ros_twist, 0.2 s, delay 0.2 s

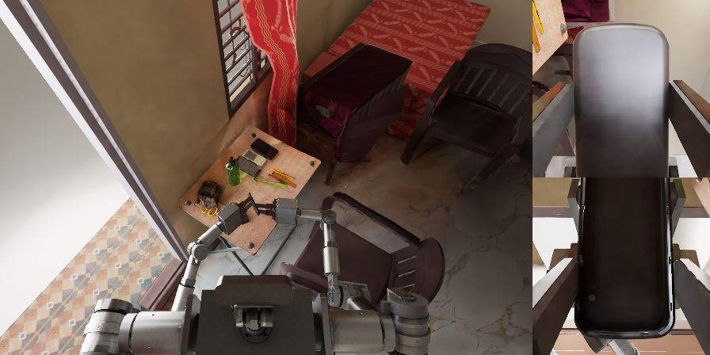R 512 6 177, 12 99 0, 0 1 -100, 45. L 545 45 177, 71 -71 0, 0 0 100, 45. Camera -117 -25 1389, 54 0 -84, -1 -100 0

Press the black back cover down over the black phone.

right_twist: {linear: {x: 0.000, y: 0.000, z: 0.000}, angular: {x: 0.00, y: 0.00, z: 0.00}}
right_gripper: {position: 0.064}
left_twist: {linear: {x: 0.000, y: 0.000, z: 0.000}, angular: {x: 0.00, y: 0.00, z: 0.00}}
left_gripper: {position: 0.043}
